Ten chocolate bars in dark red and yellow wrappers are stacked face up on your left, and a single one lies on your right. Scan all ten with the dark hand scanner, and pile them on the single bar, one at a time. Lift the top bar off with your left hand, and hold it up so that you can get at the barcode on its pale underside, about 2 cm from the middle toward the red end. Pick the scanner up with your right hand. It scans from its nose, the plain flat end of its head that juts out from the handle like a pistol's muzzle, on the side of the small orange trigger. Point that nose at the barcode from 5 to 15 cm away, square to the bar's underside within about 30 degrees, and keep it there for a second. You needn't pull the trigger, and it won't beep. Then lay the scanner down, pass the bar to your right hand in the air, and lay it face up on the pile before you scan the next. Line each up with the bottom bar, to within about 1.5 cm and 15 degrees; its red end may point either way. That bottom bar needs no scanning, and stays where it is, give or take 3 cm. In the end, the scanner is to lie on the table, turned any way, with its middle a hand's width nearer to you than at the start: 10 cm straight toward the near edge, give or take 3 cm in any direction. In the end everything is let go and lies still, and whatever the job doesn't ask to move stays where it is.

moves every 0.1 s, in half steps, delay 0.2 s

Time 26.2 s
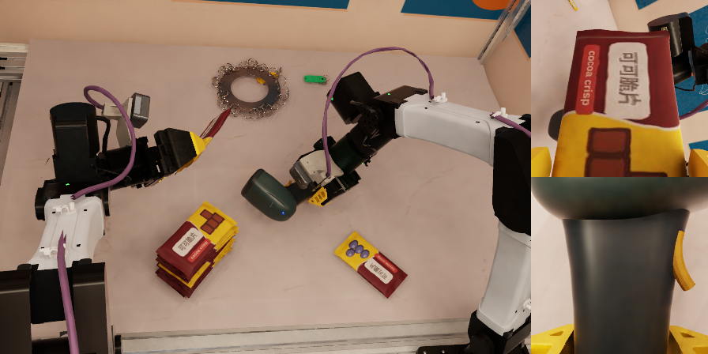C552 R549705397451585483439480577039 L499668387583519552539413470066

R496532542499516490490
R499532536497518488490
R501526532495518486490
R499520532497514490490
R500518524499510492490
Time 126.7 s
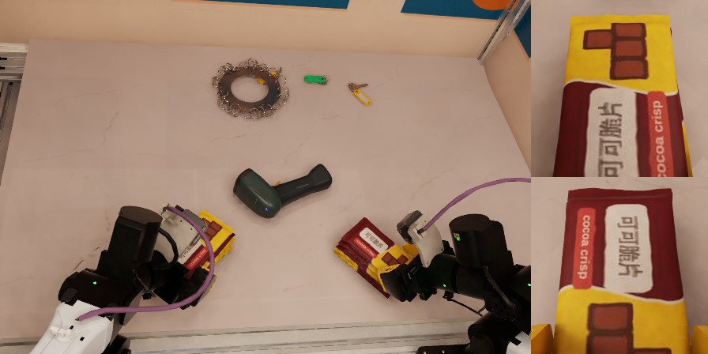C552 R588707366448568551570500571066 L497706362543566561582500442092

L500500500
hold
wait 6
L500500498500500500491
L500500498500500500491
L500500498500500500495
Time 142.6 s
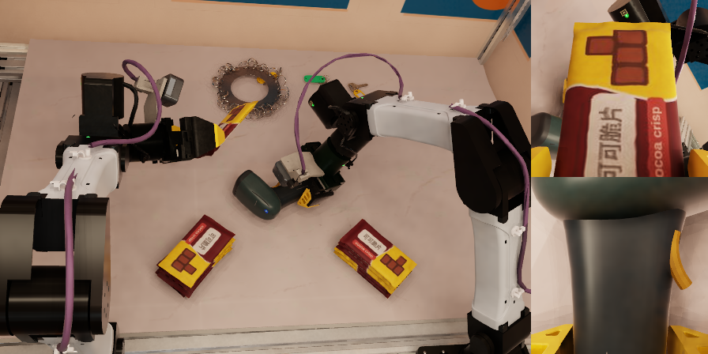C552 R547717405456588483447490584055 L506671396588527539545425451066

R520464506499502494500 L539552493527532534490
R530442497497500494500 L537552493527532534490
R539424489490504497500 L535550493525530532490
R543404486488508503500 L533550491522528530490
R540394481489508507500 L529546490516524525490
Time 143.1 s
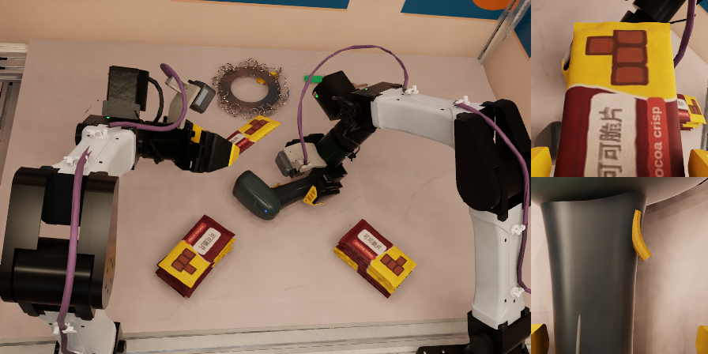C552 R549714408456588484450490586070 L512676397588538529546448428066

R532382475487510515523 L529542492514522525490
R525378468484512519523 L529540494514522525490
R521388466482512519511 L529538494512522523490
R517386461480512520500 L529538494512522523490
R516382459478514520500 L531540493512522525490
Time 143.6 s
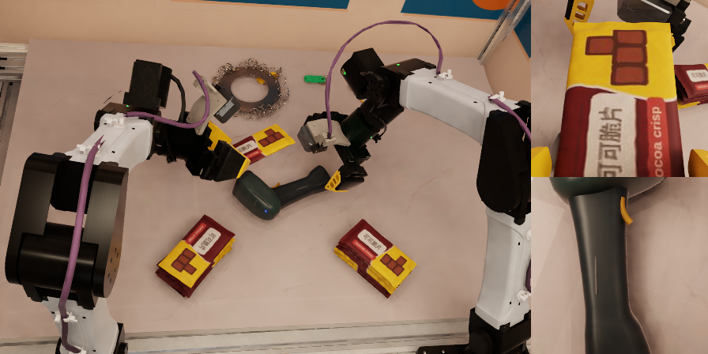C552 R555700410450585484458492590092 L517679397585547524542468415066

R512388457478514520500 L531538493510522523490
R488392449478516522500 L533538493512524525490
R465398439476518524500 L533538495516524527490
R463416443478514520500 L527536494510520525490
R450448448478514520500 L531536495508518523490
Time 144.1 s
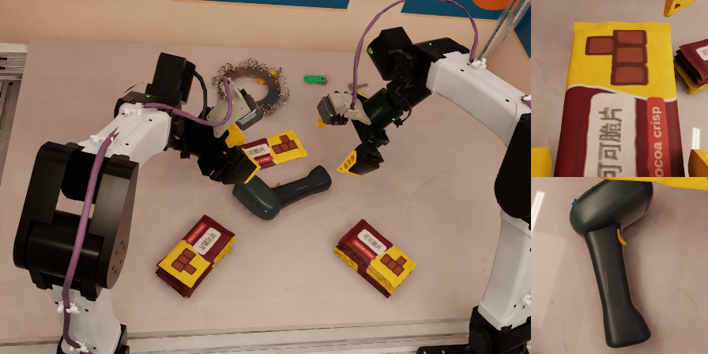C552 R557684408440578484469496595092 L523681398581555521533486407066

R442476453480512520500 L530534497506516521490
R453488462484510519500 L527534494501512516490
R458496470491506515500 L517532491497508512490
R462492481499502514500 L509532491491504507490
R469486483503500512500 L507530493490504505490
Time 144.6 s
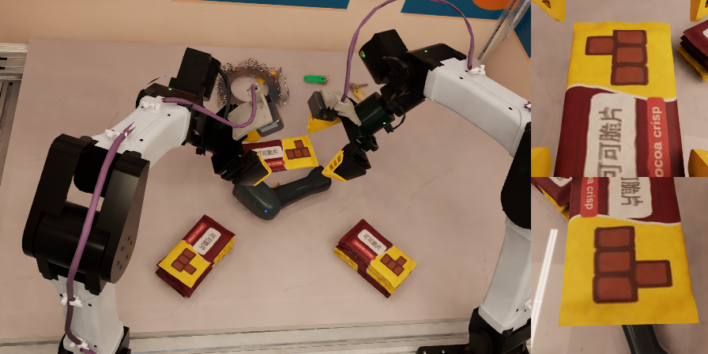C552 R550681402433572480478507597092 L528682399577561520524500403066

R469488481503498510500 L507528491490504505490
R474490480503498508500 L507528491490502505490
R476494480503496508500 L507528491490502503490
R480492480501496508500 L507524491490502503490
R481492482503496506500 L505516492492502501490
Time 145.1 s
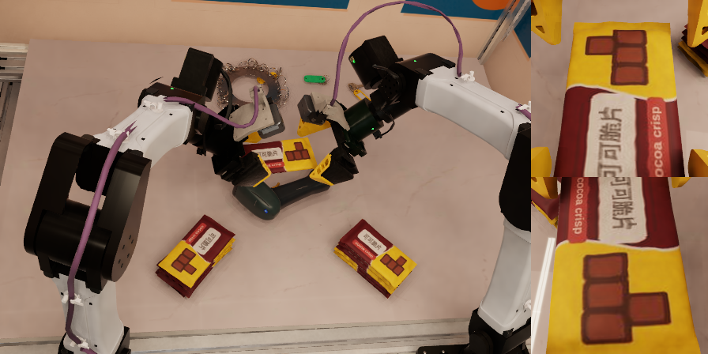C552 R545684401431570481480507598092 L528683399576563519524501403066

R481494482501496506500 L503508494
R480500478501496506500
R480502478502496504500
R484500481
R487494485
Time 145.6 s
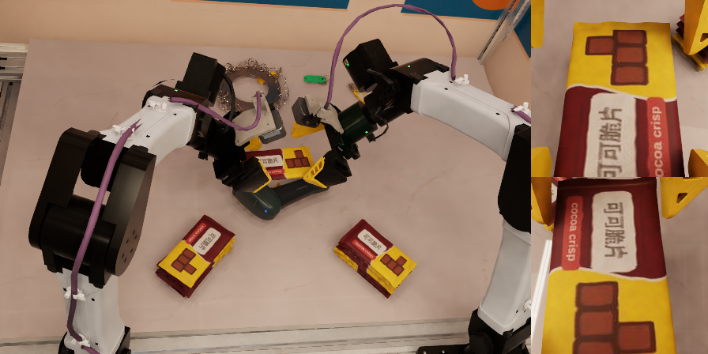C552 R543685401431570482480506598092 L528686398575564516523497403066

R493492487
R493494485
R495494486
R495494486
R497490490
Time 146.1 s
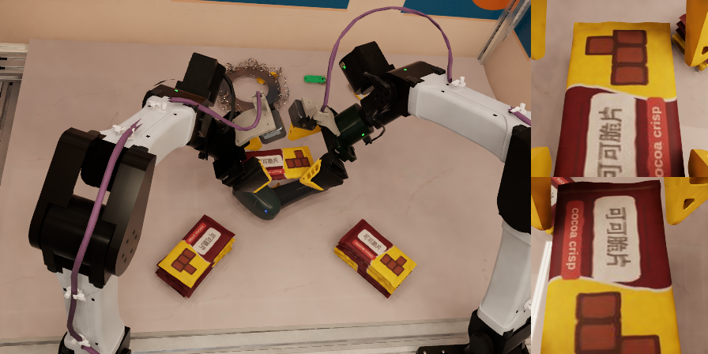C552 R542686400430569482480505598092 L528686398575564516523497403066

R499486494
R498484498
R500488498
R500496498
hold
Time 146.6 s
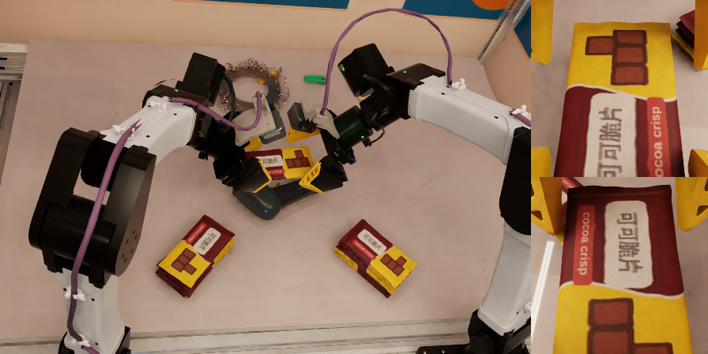C552 R541685399430569482479505598092 L528686398575564516523497403066

hold
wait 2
R500502500498500502460
R500500500498500502460
R500500500498500500460
R500500500498500500460
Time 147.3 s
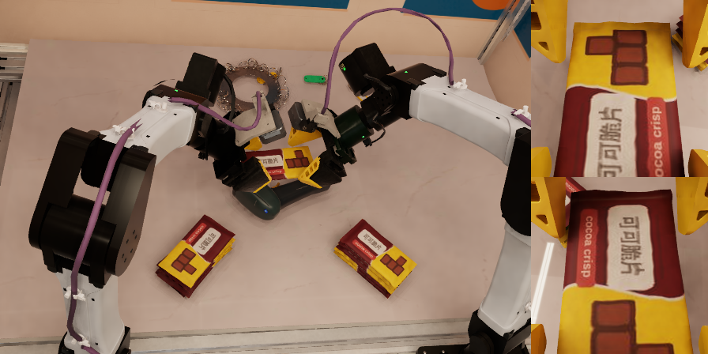C552 R541685399430569481479504598070 L528686398575564516523497403066

R500500500498500500460
R500500500498500500460
L500498502502500500529
L498498500502500500529
R506500499 L486492495502500500525
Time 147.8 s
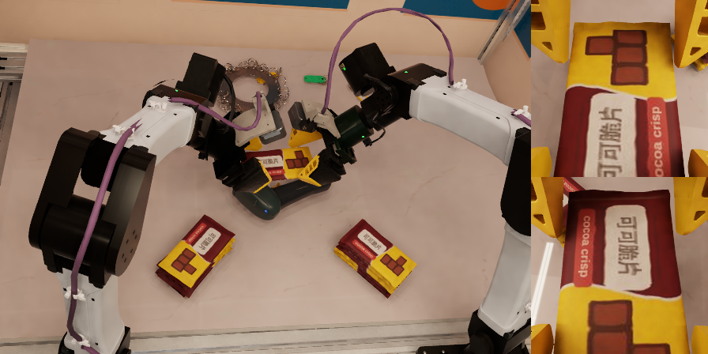C552 R541685399430569482479504598066 L528686398575564515523497403067

R512502499 L475486490
R531506487 L452486470500490500500
R547508472 L434486450500480502500
R544506474 L438490451500480502500
R545496470506508501490 L440502447498472504500
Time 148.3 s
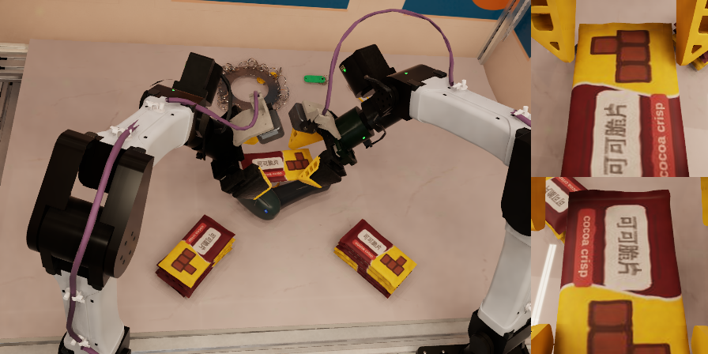C552 R542686397430568480478506597066 L526685396575564516523497403093

R546496460506514503490 L440520447496464506500
R546500458506518503490 L437532444493460507500
R543496468508526503490 L434528450497456508500
R538500473510534501490 L432530456499452506500
R538504477510534499490 L435536458497454506500
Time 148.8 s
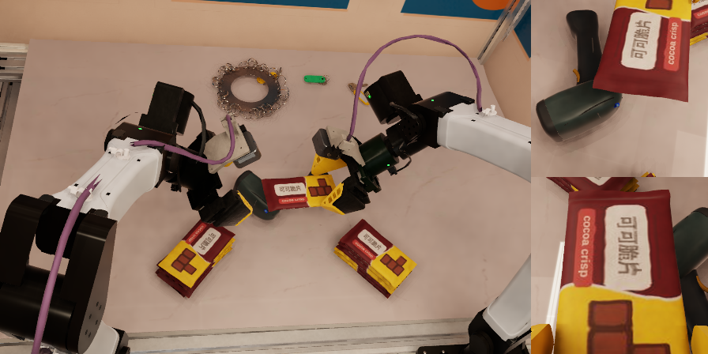C552 R552687386429568482483509598066 L517684383573564526536497407093

R538506479510538497490 L436540456497450508500
R538508481512540497490 L436544456497448508500
R536512481510538495490 L437546458497450508500
R534512479510540495490 L439552459497450508500
R534512479512542495490 L439558459497448508500
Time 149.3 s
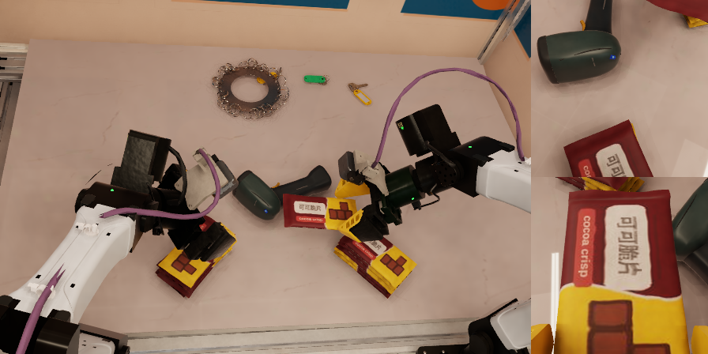C552 R560688375426567495502510600066 L508689371564564541556497418093

R534514481510542495490 L441562461495450508500
R538514477510546495490 L450560470495454508500
R540514477510548495490 L458560478491458509500
R535514487510544495490 L461560485489464509500
R535514493508544495490 L464548493491470509500
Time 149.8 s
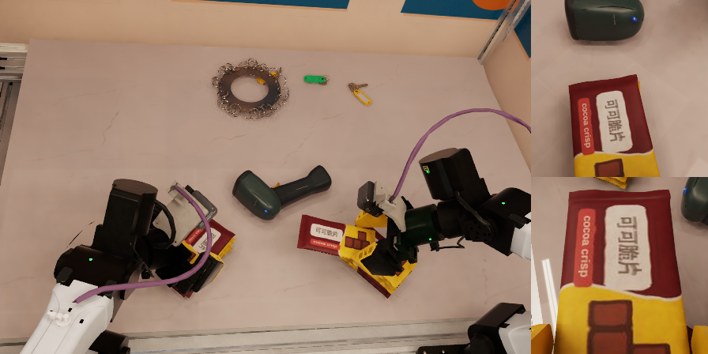C552 R567691363427568509520508598066 L501694363553563557573499432093

R534520497505544492490 L468534499493476507500
R537526493505542492490 L474526500495482508500
R536524499505540492490 L478526500495486508500
R533518509505536490490 L478524498497488508500
R531518517505534490490 L480524498497488508500
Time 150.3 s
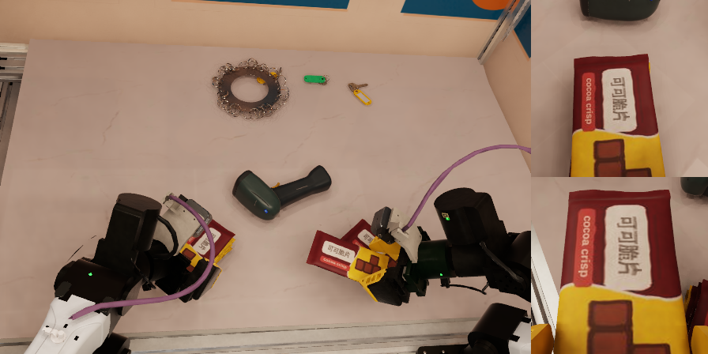C552 R571692354429567521534507594066 L499698361548565559579498439093

R527516518507532493490 L482520498497490506500
R525520518509530493490 L488514499498494504500
R523518516509530493490 L492508501
R521514518510530495490 L496502502
R520510522510528495490
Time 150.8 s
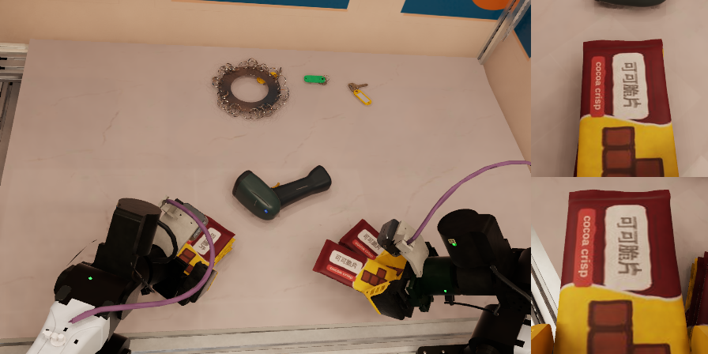C552 R573695351432569526543508590066 L497700361543567560582499442093

R518506528512526497490
R515502531512524497490
R513500531512520497490
R512498529512516497490
R510498529512514497490
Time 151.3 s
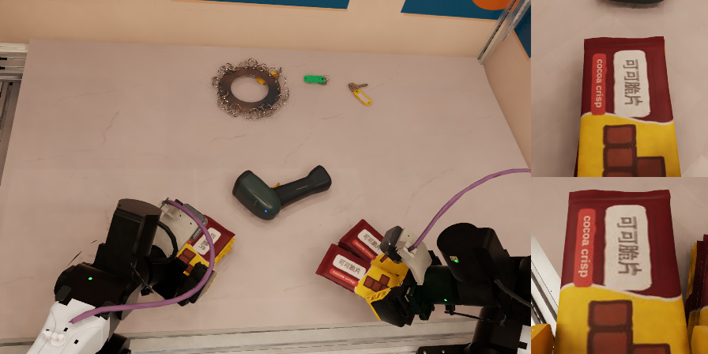C552 R575696349434569530548508587066 L497701361543567560582500442093

R508498529512514497490
R508496527512514497490
R504496522510510499490
R502494518508508501490
R499494512506504503490
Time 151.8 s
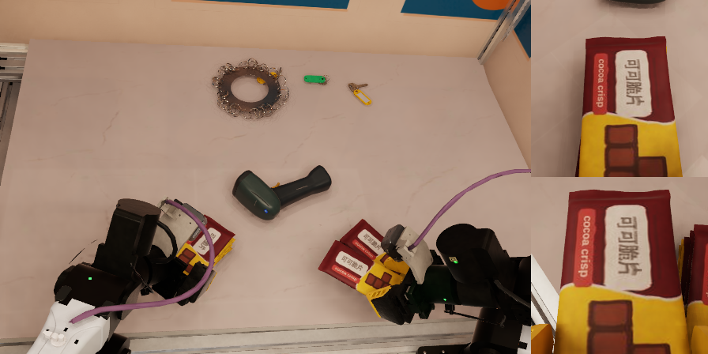C552 R576697351437570534552505585066 L497701361542567560582500443093

R495494508
R494494503
R496494502
R498496500
hold
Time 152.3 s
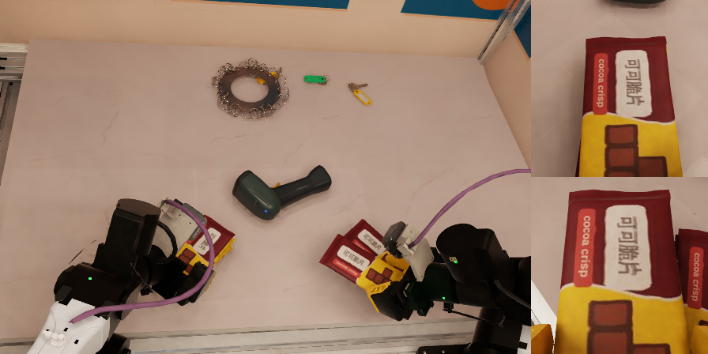C552 R576697353438568538554503584066 L497701361542567560582500443093

hold
R513500513500504500490 L504506500
R526502528500510500490 L506512501500498500500
R535506537500512500490 L508518503
R535512531498508498490 L508520505
R530520523496502498490 L505518508502494500500
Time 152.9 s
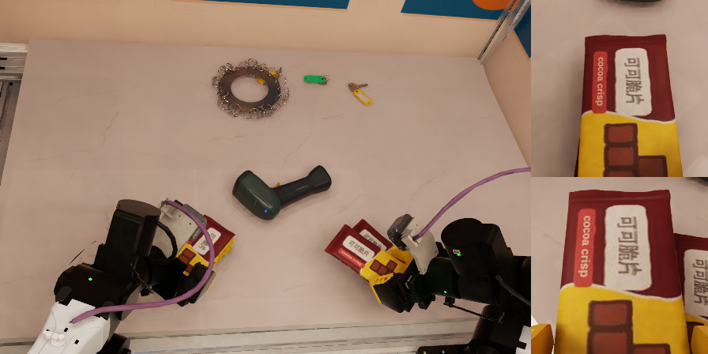C552 R579696358441567544561501579066 L497702361543568560582499442093

R526522520498500500490 L503518510502492500500
R519530514498498502490 L503518510504492500500
R509532509500498504490 L503520510504492500500
R496526502500494504490 L503520510504494500500
R488518497500490504490 L503518510502494500500
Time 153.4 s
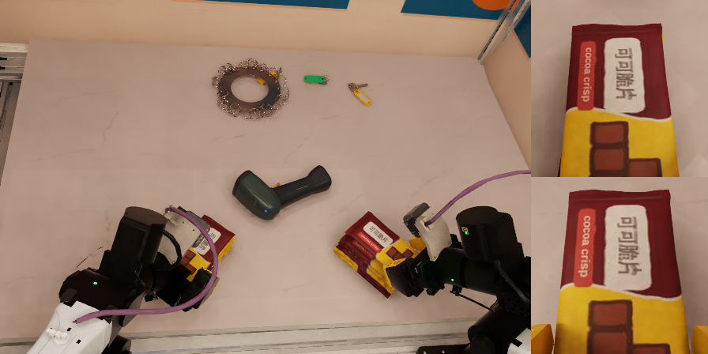C552 R588701366449569552571500570066 L498706360543568560582499443093

R486506497501490506490 L501510510502494500500
R488502495499490506490 L501504510504496500500
R489502493498492504490 L501500510504496500500
R489500491498492504490 L499502508
R489502491498492504490 L499504506
